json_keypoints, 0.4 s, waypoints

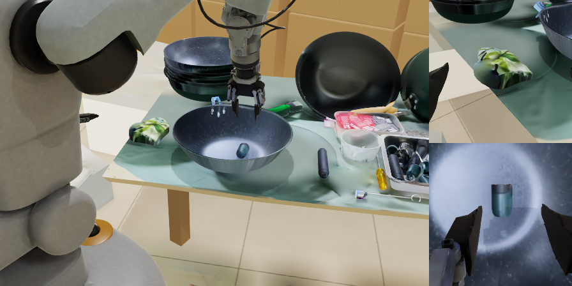R 560 -124 127, 23 8 -97, 32 -95 0, 47. L 307 209 150, 96 -15 -23, -16 -99 -2, 92. Camera -386 -689 674, 71 50 -50, 58 -81 1
{"right": {"points": [532.6, -133.3, 243.4, 549.7, -92.4, 126.9, 571.1, -156.1, 127.1]}, "left": {"points": [191.2, 227.7, 176.9, 297.5, 153.8, 148.9, 315.7, 264.5, 150.7]}}

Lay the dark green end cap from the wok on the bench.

{"right": {"points": [528.4, -125.3, 174.4, 545.6, -83.8, 57.9, 566.9, -149.0, 58.0]}}
